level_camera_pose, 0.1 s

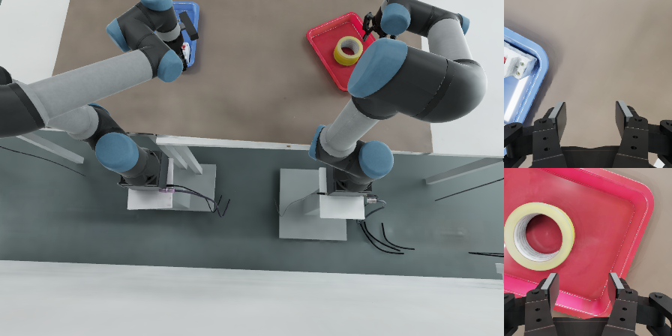R 463 916 716, 0 100 0, 71 0 -71, 46. L -249 907 619, 0 100 0, 46 0 -89, 45. Camera 1098, 1 97 24, 100 -1 0
R616729429500600500571500429046 L438727405500600500546500411045

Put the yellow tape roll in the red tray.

done
